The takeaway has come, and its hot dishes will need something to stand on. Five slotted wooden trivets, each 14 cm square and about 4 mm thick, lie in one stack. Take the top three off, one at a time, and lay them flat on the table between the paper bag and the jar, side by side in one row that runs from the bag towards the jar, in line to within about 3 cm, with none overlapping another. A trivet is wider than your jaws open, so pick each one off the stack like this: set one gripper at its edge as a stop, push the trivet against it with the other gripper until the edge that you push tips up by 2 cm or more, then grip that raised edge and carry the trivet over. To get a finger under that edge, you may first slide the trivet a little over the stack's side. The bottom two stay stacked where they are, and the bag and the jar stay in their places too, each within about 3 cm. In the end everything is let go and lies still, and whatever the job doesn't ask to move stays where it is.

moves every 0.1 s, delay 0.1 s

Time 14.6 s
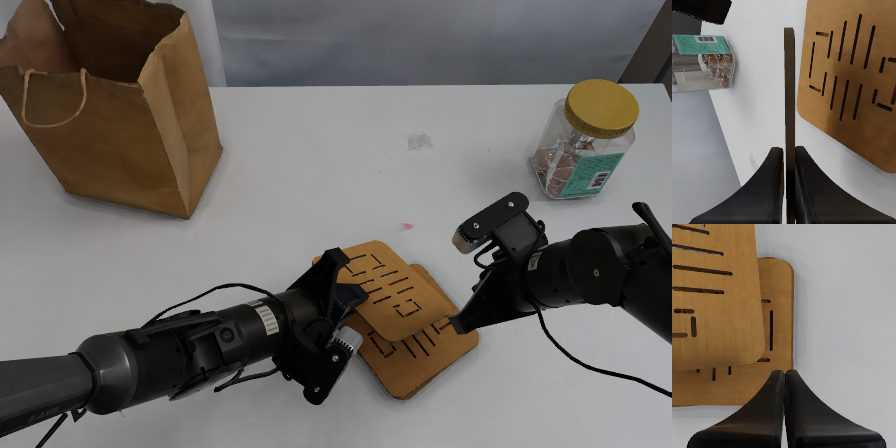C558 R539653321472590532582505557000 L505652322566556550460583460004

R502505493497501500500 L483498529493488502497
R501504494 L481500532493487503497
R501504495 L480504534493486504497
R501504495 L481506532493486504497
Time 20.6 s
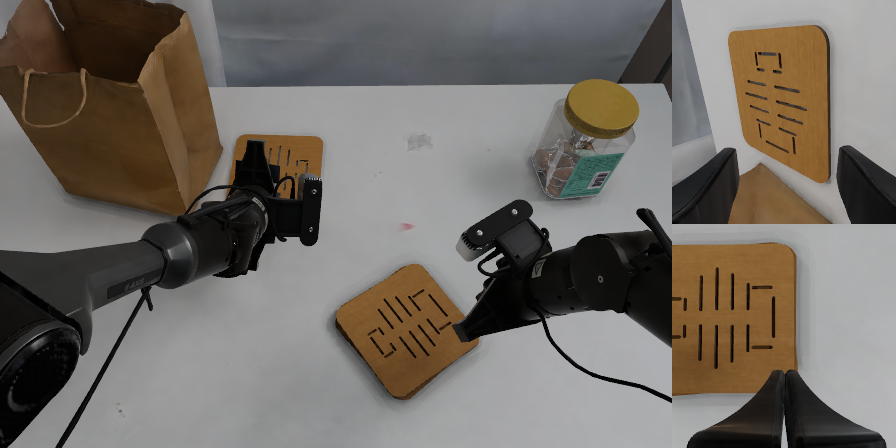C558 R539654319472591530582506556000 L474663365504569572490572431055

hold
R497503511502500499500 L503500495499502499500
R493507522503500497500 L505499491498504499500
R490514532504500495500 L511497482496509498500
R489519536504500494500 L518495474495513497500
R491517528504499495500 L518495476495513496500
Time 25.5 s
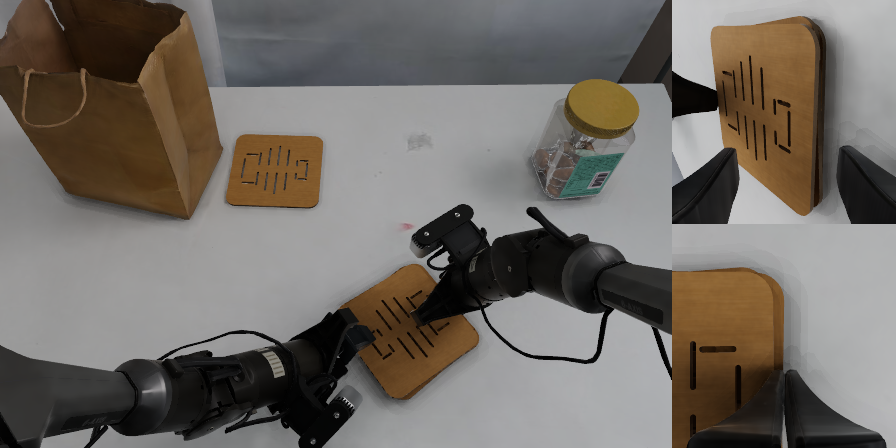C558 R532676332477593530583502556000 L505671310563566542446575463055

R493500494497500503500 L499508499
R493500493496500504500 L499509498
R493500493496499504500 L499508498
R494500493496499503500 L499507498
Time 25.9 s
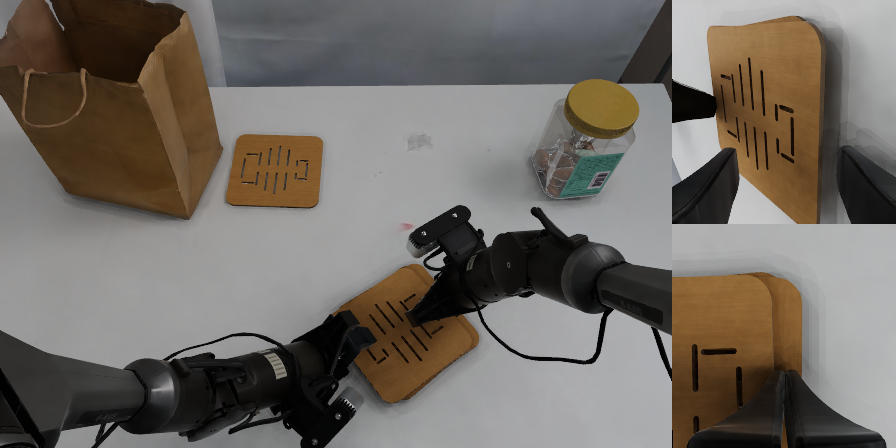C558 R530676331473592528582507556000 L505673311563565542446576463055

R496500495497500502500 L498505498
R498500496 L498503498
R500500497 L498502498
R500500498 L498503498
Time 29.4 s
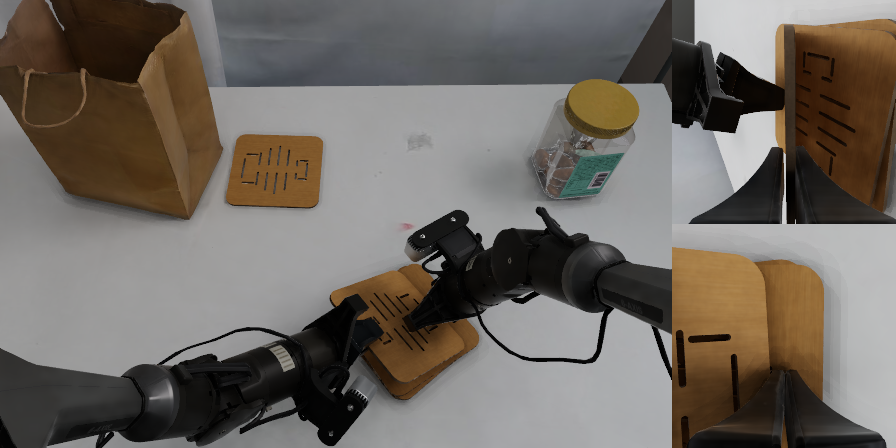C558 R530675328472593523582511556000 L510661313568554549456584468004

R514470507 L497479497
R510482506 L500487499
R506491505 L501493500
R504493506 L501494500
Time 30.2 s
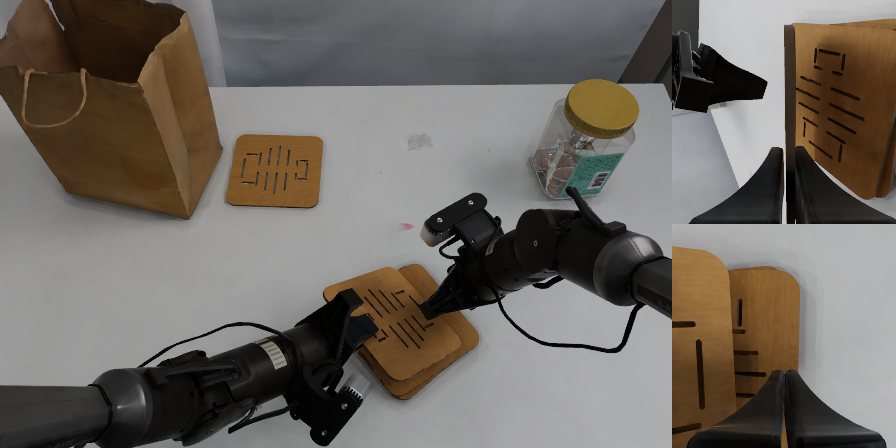C558 R533668330472593525582510557000 L509657312568554549456584468004

R500498502 L501497501
L501498501
L501498501
hold
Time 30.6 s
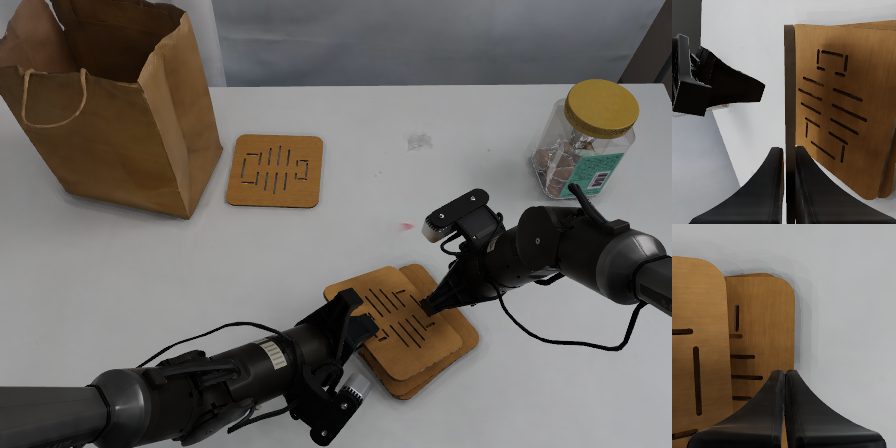C558 R533667330472593525582510556000 L509656312569554549457584468004

hold
R507488496502499500500 L501497504499500499497
R514475491504498501500 L502495507498499499497
R517472488504497501500 L501495508
R523478482502498500500 L501494519495494500497
R528484478 L501492529492491501497
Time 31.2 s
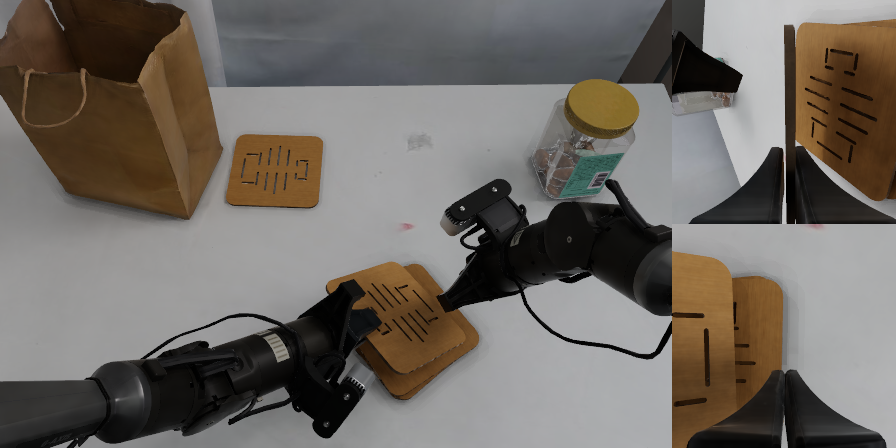C558 R538658328471591530581507558000 L510654315568554549458584465004

R521492482 L501494524493492501497
R510498489 L500499527493491503497
R501502494 L500504533491489505497
R499503495 L500504535491489506497
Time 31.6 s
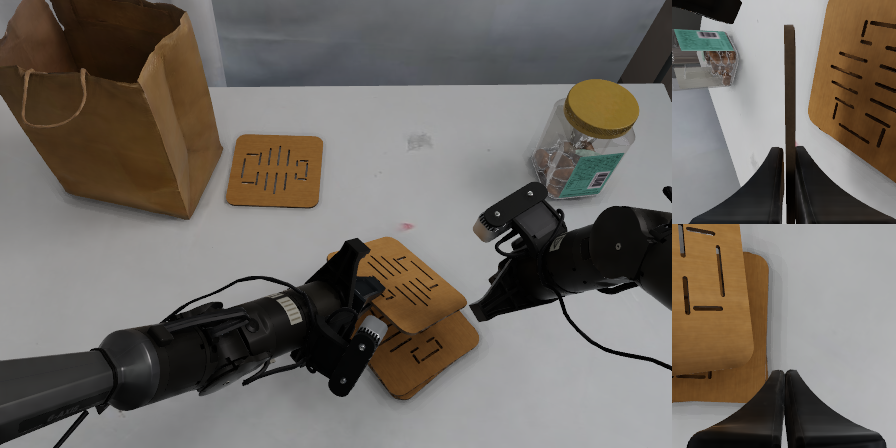C558 R544655325471591530581507558000 L511651325562559552462581455004

R499503496 L499505538491487506497
R499503496 L499507540492485507497
R499503497 L498508534493486506497
R499502498 L498508535495485507497
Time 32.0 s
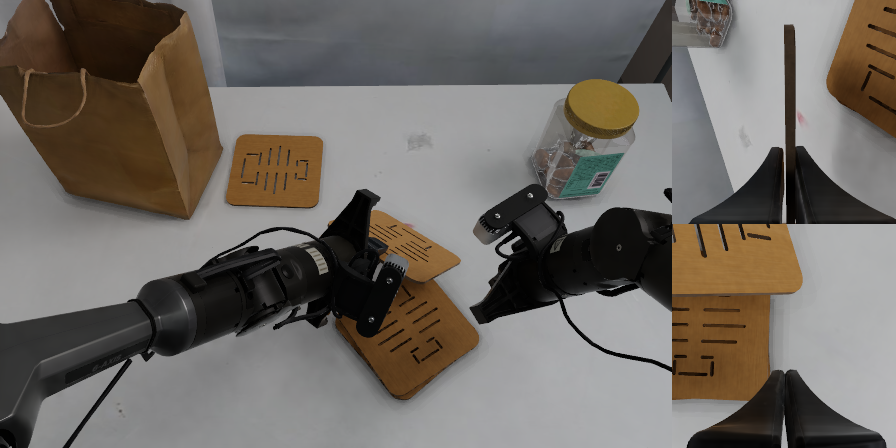C558 R544655324471591529581508558000 L512651338551566555465574443004

L498509538496483508497
L498508531497485506497
L497509532498484506497
L499510535499482506497
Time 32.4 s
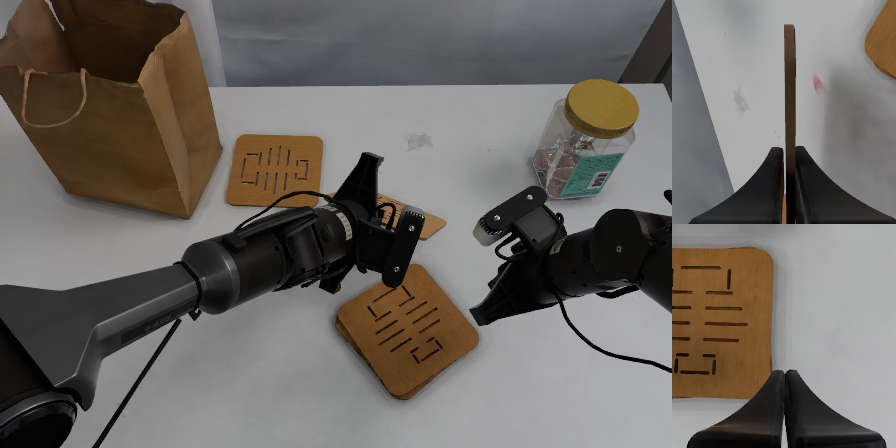C558 R544656324470591529581508558000 L511652350536570561472571435004

L500509525500486505497
L499509525501485505497
L500510529503483505497
L501510534505480505497
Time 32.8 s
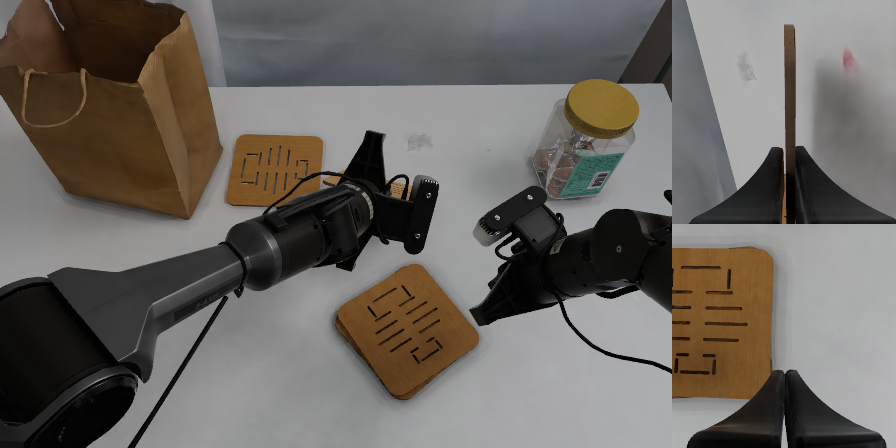C558 R544656324470591529581508558000 L512653360521570568481571432004

L499512535506478504497
L499514536506482502497
L499516537506486500497
L499518534504491500497
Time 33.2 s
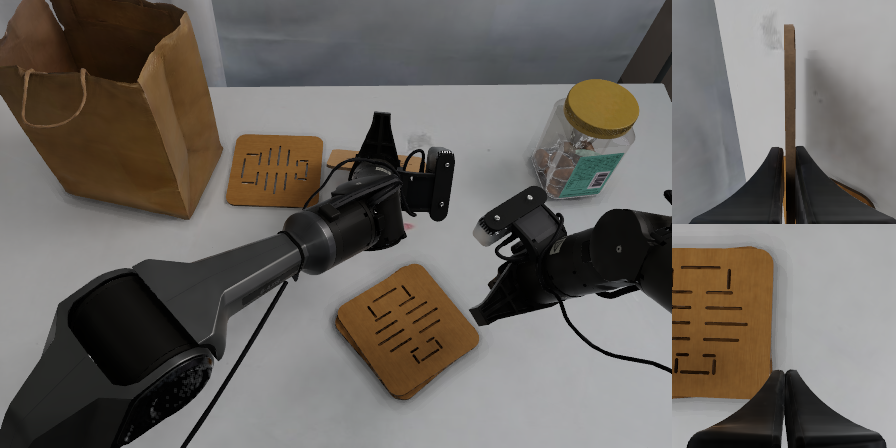C558 R544656324470591529581508558000 L514657373506565576493576435004

L498519530503494500497
L495516521501495500497
L495513513500497501497
L496508506
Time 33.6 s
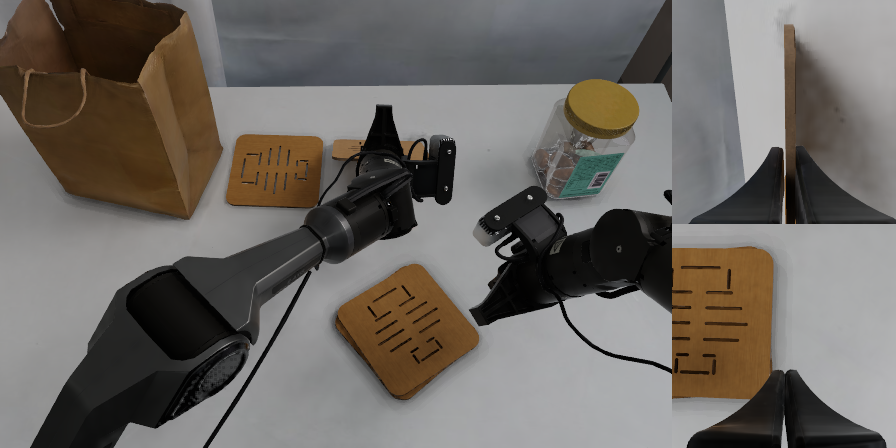C558 R544656324470591529581508558000 L514662380503563577498577437004

L497505502
L496504502500499502514
L496503502500499501508
L496507500499499502523
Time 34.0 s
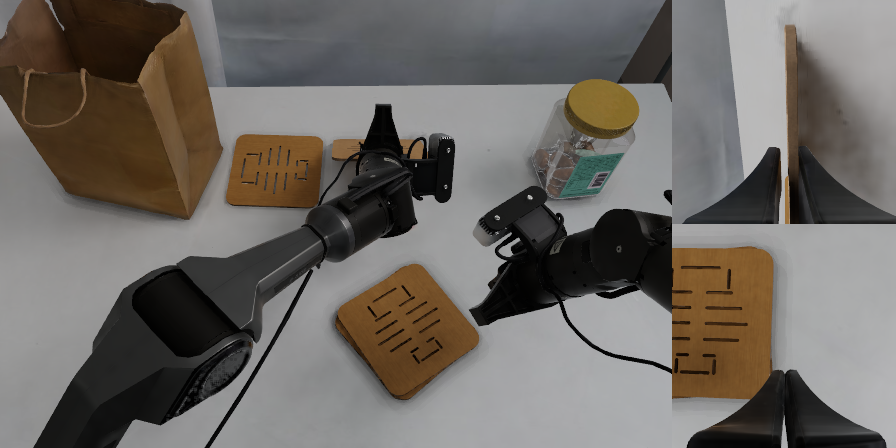C558 R544656324470591529581508558000 L514662381504563578498578437013

L496512498498499503518
L496517496498500504527
L497522495497500505519
L497528492496500505515
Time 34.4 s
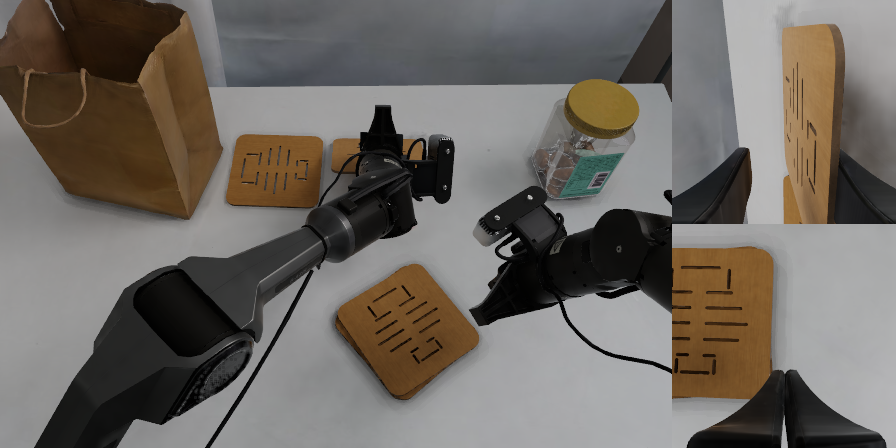C558 R544656324470591529581508558000 L514664381503563577497577437048

L496532490495500506508
L497530484494501507500
L498528478494502508500
L499520475494503507500
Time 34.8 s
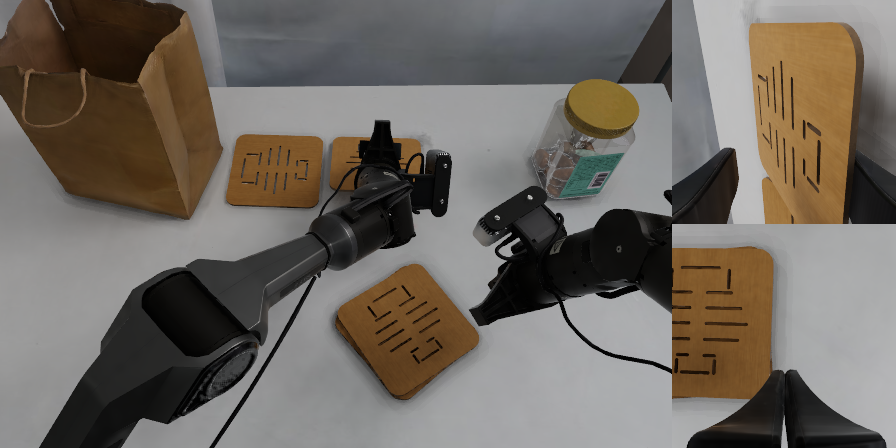C558 R544656324470591529581508558000 L513671377501567574494574433055

L499512475495503506500
L499498476497503505500
L499490476498503504500
L498493482498502503500
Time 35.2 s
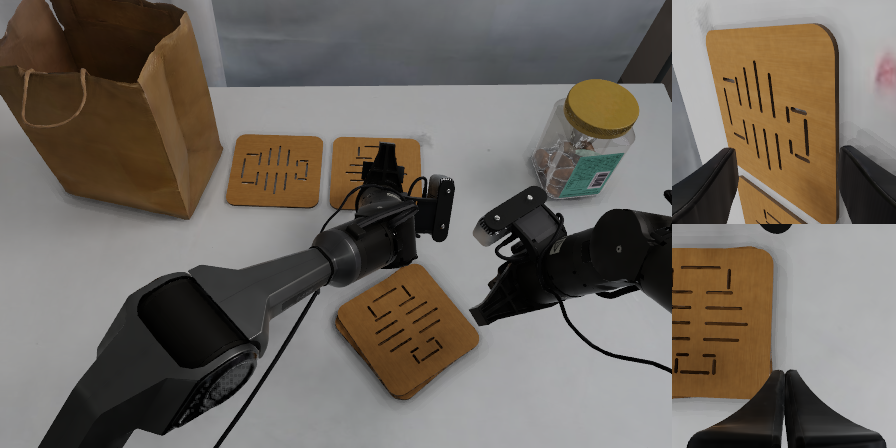C558 R544656324470591529581508558000 L514672370501570572488571431055

L498492486499502502500
L497493489
L497493489
L497494490
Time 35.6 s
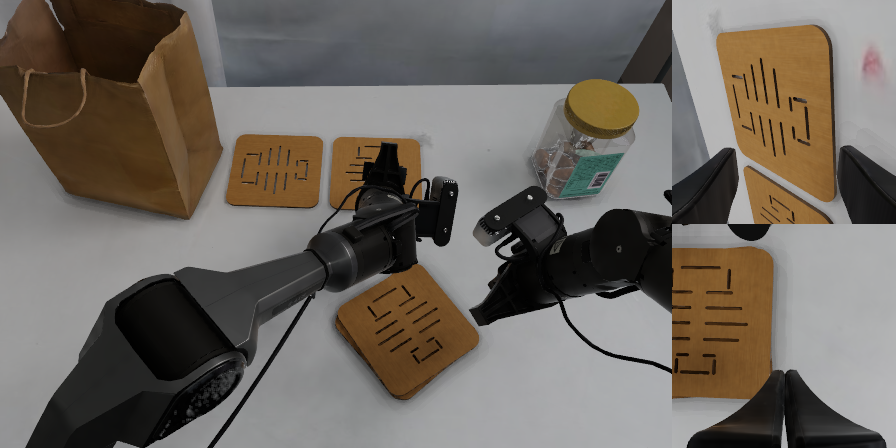C558 R544656324470591529581508558000 L514667367502569572488572431055

L497496490499501502500
L497497490
L497498491
L497497491499501502500
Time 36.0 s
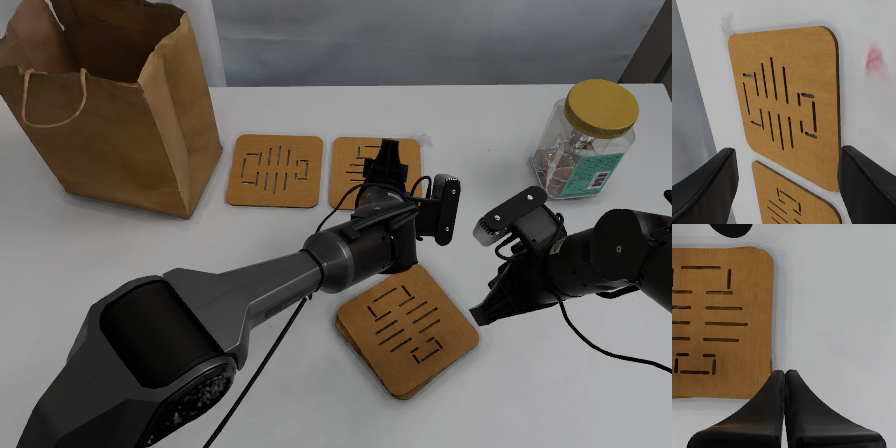C558 R544656324470591529581508558000 L514664366503569572487572432055

L497499491
L497502493
L497505494
L497506495499500503500
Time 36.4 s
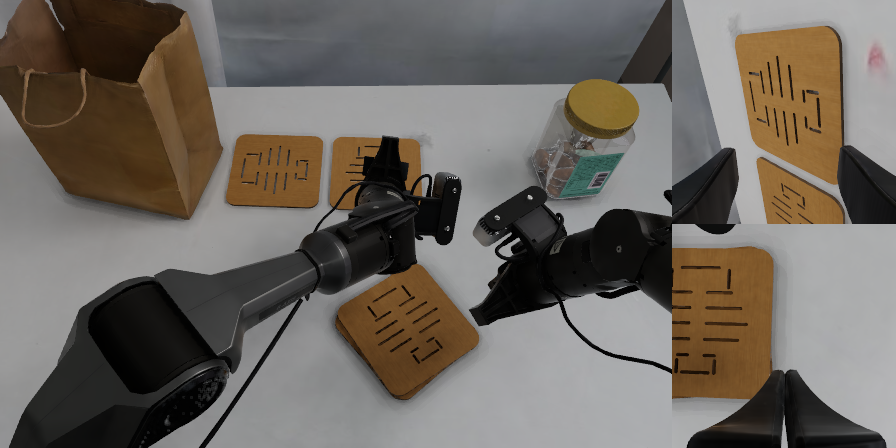C558 R544656324470591529581508558000 L514662365504569573487572432055

L497506495499500503500
L497505495
L498504496
L498502498
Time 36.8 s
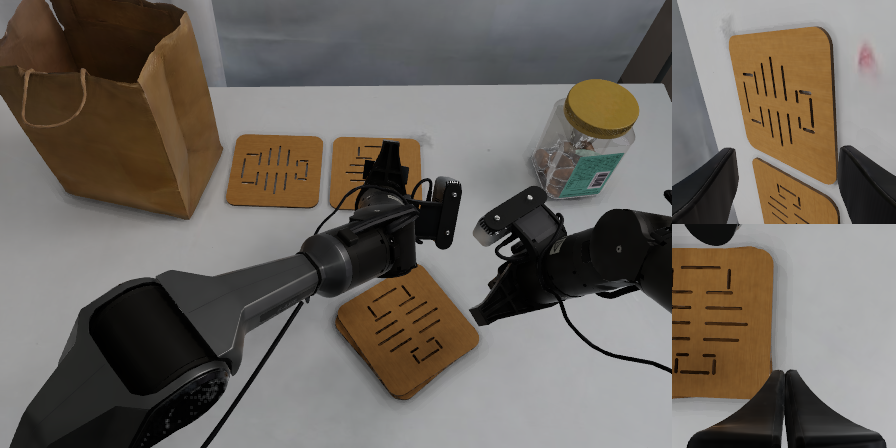C558 R544656324470591529581508558000 L513664364503569572486571431055

hold
hold
hold
hold
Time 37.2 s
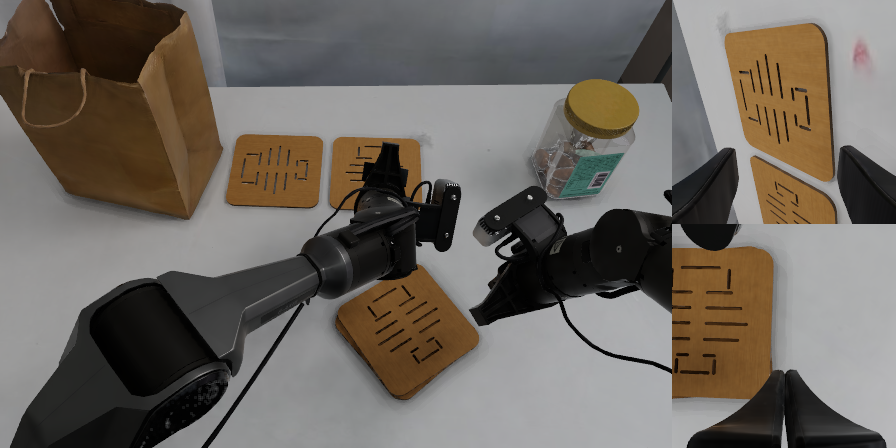C558 R544656324470591529581508558000 L513663364502569572486571432055

hold
R500500499500502500500 L500499498498499498500
R499500498501503500500 L500499495497498496500
R499499497501507502500 L500498489493496492491
R498498496502509503500 L500498483490493489491
R497496494503513505514 L500497479487491485483
R496495493504516506508 L500497476485490483487
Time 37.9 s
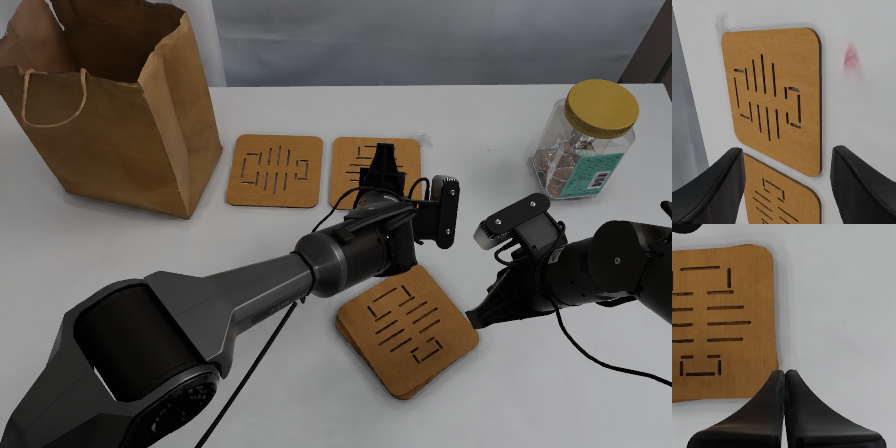C558 R543656322470590532586511550004 L513662359505575566497566425040

R496494491505519508509 L499498475484489483482
R496494491505520510500 L499499474483489483487
R495494490505521511510 L498502475483489484482
R495493490505520512507 L498505475482489484487
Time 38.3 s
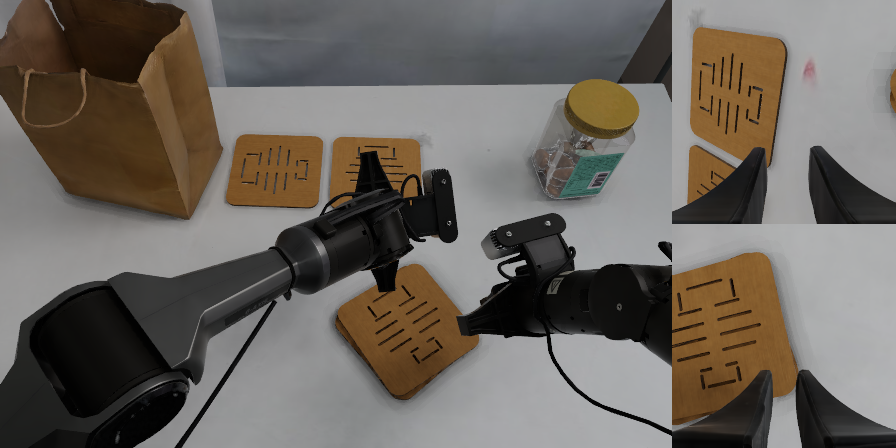C558 R541656318470586541594518530016 L513660350512584554518551416016

R495493490505520514511 L499509476482488485484
R495493490505519515508 L501512478481488485489
R494494490505519516511 L502516481481488486500
R494494490504519517507 L502518484481487486500
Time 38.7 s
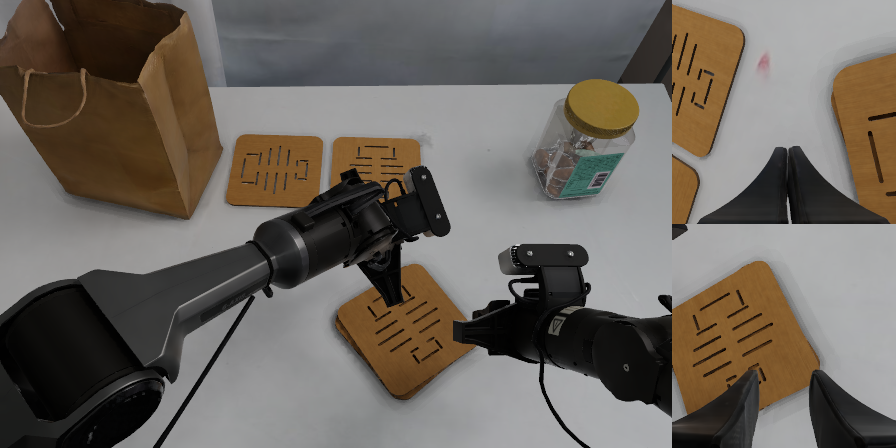C558 R540655314468580551594532509031 L513663342519590538536529412000

R494495490504518518511 L502519488483488488500
R494495490503516518508 L503521491484488489500
R493495490502515519511 L502519495487491492500
R492496490501515520508 L501517497490493494500
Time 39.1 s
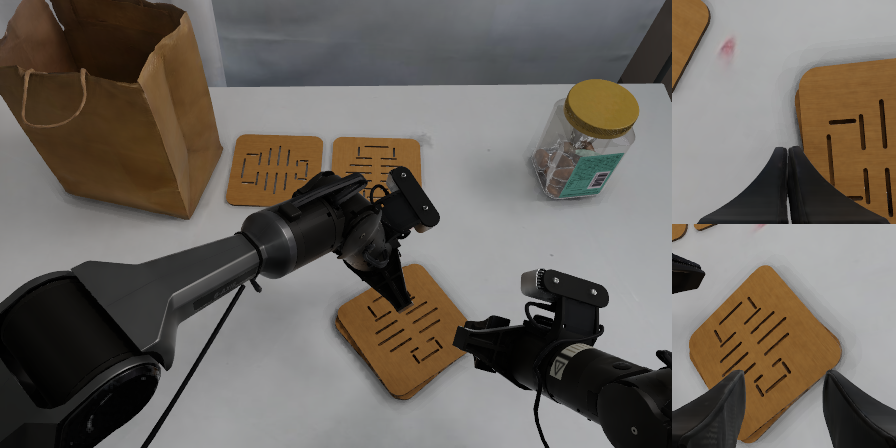C558 R538654310464572559587549492045 L514668338526593526550510414000

R493498490499515520511 L501511499494496496500
R493500490498515521507 L501507500497498498500
R493503492496515521500 L500506500
R493505493495514520500 L500506501
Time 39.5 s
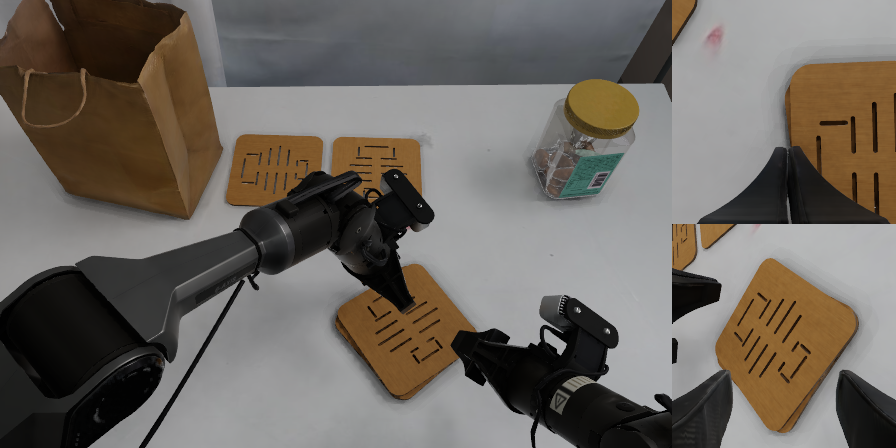C558 R536656306461566564571566475055 L514669338527593523553505415000

R493507495494514519500 L500506501
R494509497494512516500 L500506501
R495508499495509511500 L500505501
R496507500496507509500 L500503501
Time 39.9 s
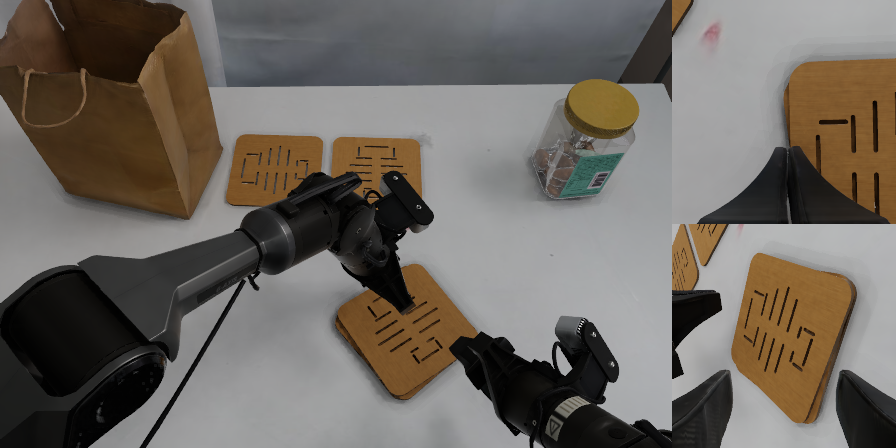C558 R535658305459563566552575460055 L514670338527594522553504416000

R496507500496507508500 L501501501
R497507500495507508500
R497507501495507508500
R498507501495508508500
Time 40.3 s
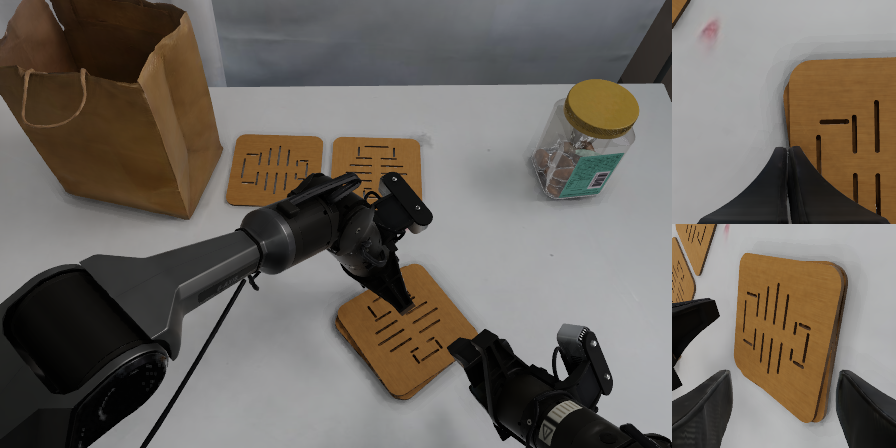C558 R535660305459563566541577452055 L514670338528594522554504416000

R498506501497505506500
R498504500498503504500
R499502500
hold
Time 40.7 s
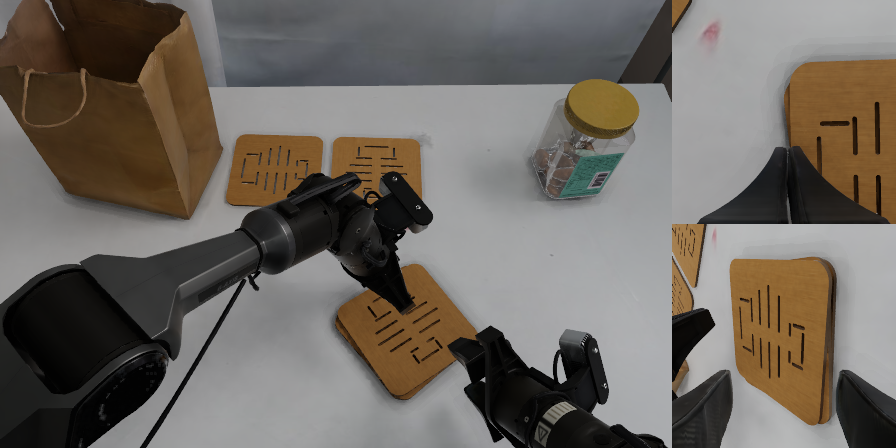C558 R535662305460563566534578447055 L514670338528594522554504416000

hold
R499501499
R499501499
hold
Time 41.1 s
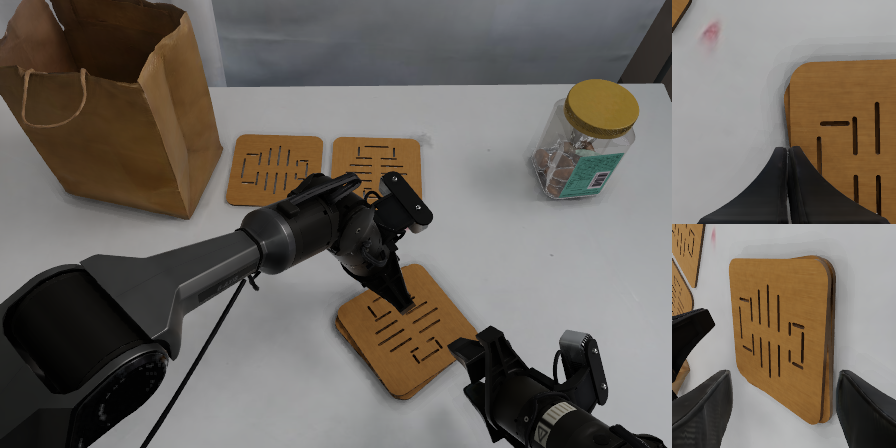C558 R535662305459563566534578447055 L514670338528594522554504416000

hold
hold
R497504501 L498505503
R494507501 L496509505
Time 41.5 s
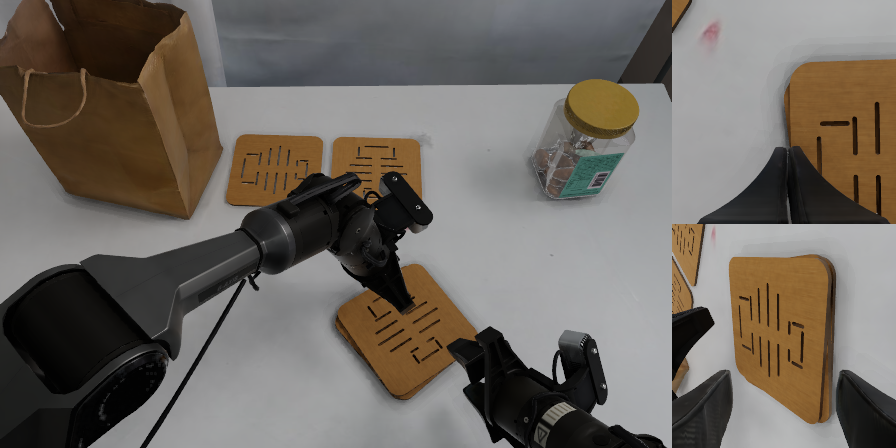C558 R534662305459563566535578447055 L514671338528594522554504416000

R495505501 L496508505
R497504502 L496509504
R498505502 L497508503
R498506502 L498509502
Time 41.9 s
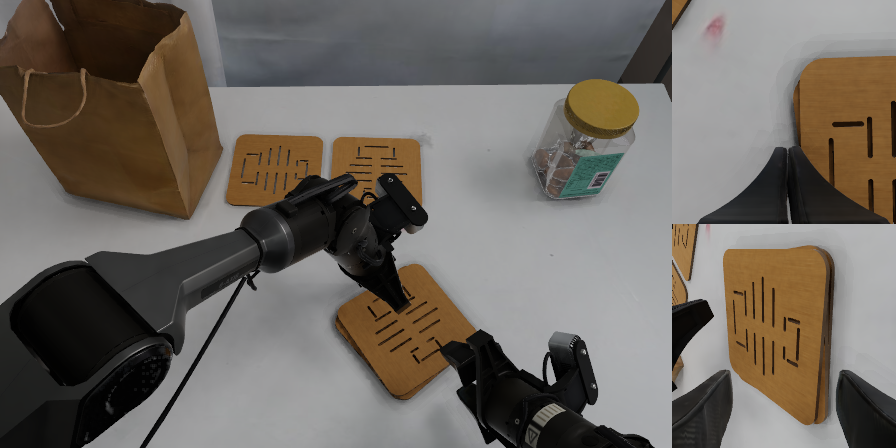C558 R533665305458563566536578448055 L513673340528594522554504416000

R498506502 L498509502
R499505502 L498508502
R499505501 L498508501
R500505501 L499508500
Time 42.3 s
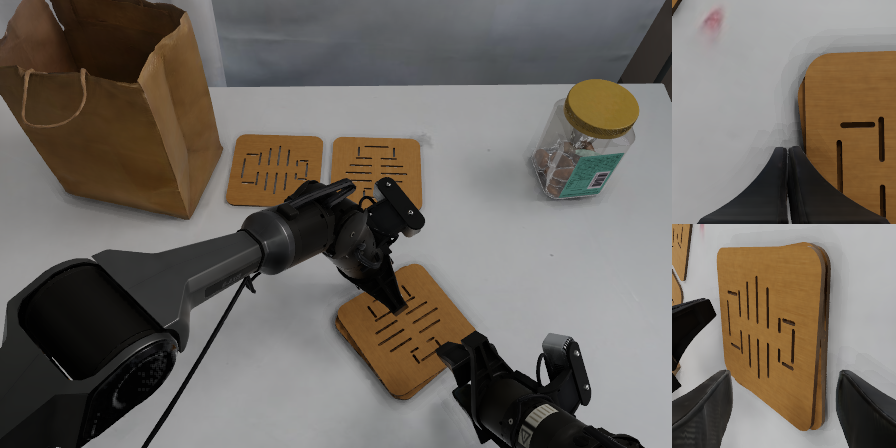C558 R532667306459563566535578448055 L513676340528594522553504416000

R500504501 L499506500
L499503500
hold
hold
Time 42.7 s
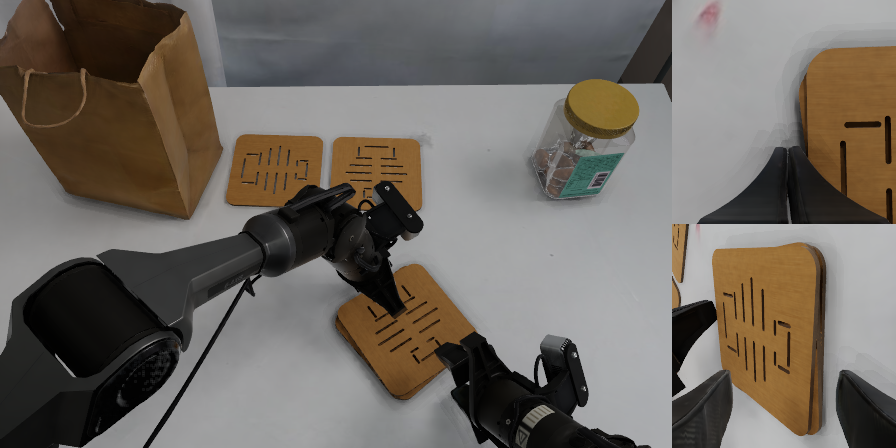C558 R532668306459563566535578447055 L513678340528594522554504416000

hold
R500502499 L501501498498499499500
R501504499 L503501495497499498500
R501506499 L505500492496499497500
R500507500 L505500491495500497500
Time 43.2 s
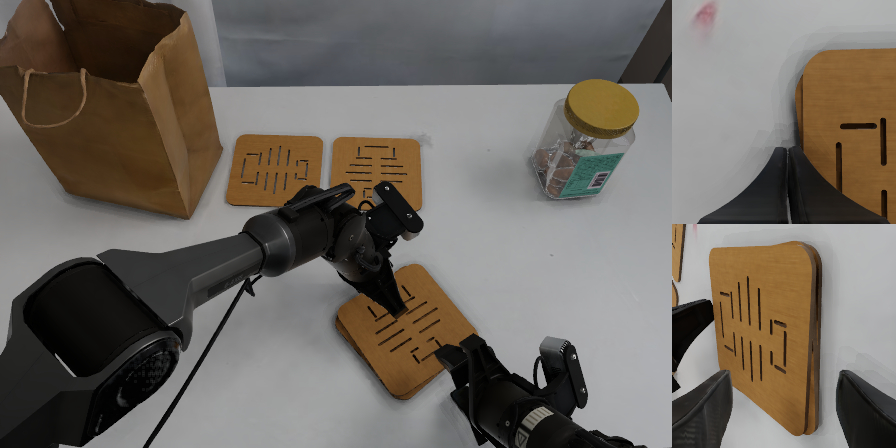C558 R532669306459563566535578447055 L513678339530593520554501416000

R499505500 L504500492496500498500
R499505500 L504500491496501498500
R499505500 L503500490495501498500
R499506500 L503500490495501499500
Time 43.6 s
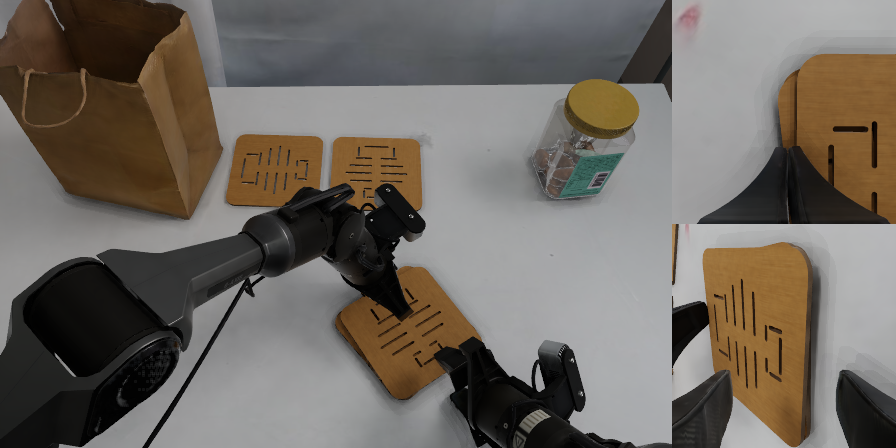C558 R532671306460563566534578447055 L515678337533593517554496416000

R499505500 L503500490495500499500
R499504501 L502500491495500499500
R499502500 L502500493497500499500
L501500495
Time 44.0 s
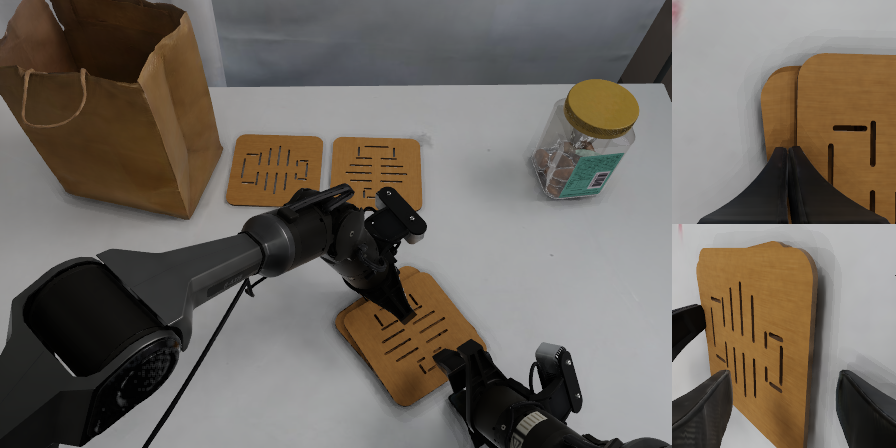C558 R532673306459563566534578447055 L516678335535593514555492417000

L500500496
L499499497
L499500497
L500500497
L500499498
hold
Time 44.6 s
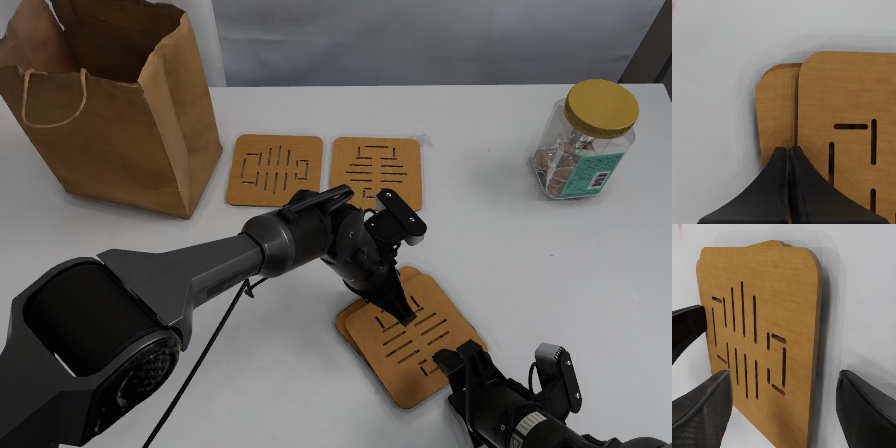C558 R532673306459563566534578447055 L516678335534593513555491417000

hold
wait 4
R496500504
R493500508500501500500 L500499501
R491499511
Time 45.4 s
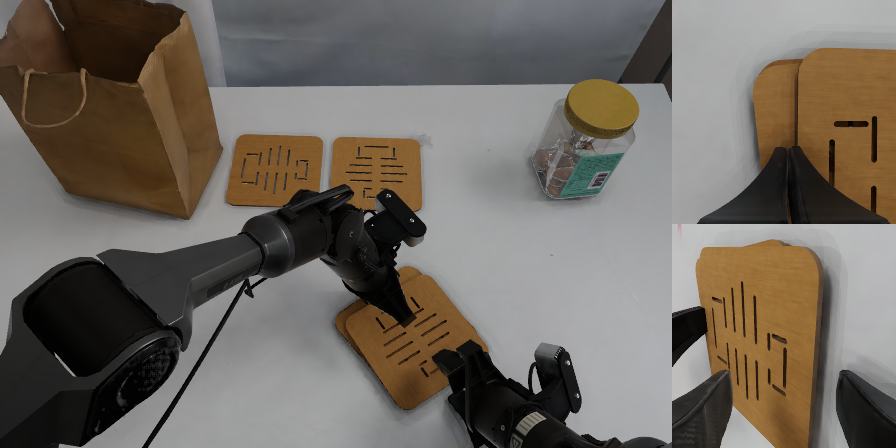C558 R531673306459563566534578448055 L516678334534593512555491417000

R492500511
R495496509
R497492507
R497486507502501500500
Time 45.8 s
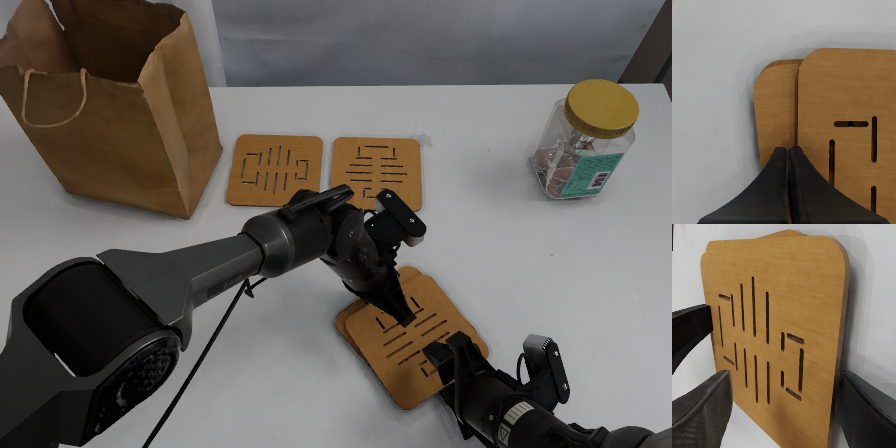C558 R529672308459564565535577447055 L516678334534593512555491417000

R496480508505501502500
R496478509507501504486
R495478509509500505486
R495479508510500506477
